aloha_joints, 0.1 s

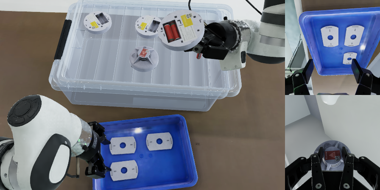R joints 14 12 -2 -114 101 56 69, 406 -41 454, -52 72 46, -77 -62 11, 45. L joints -8 -59 -40 -165 -55 117 -105, 226 136 152, 6 -32 -95, 99 13 2, 76. Camera 1 13 910, 50 4 -87, 7 -100 -1
[-0.143, -1.027, -0.694, -2.877, -0.957, 2.048, -1.835, 0.86, 0.246, 0.214, -0.038, -1.997, 1.759, 0.981, 1.196, 0.52]

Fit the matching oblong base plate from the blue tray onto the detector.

[-0.140, -0.958, -0.806, -2.881, -1.095, 2.149, -1.852, 0.86, 0.246, 0.226, -0.035, -1.978, 1.759, 0.990, 1.199, 0.06]
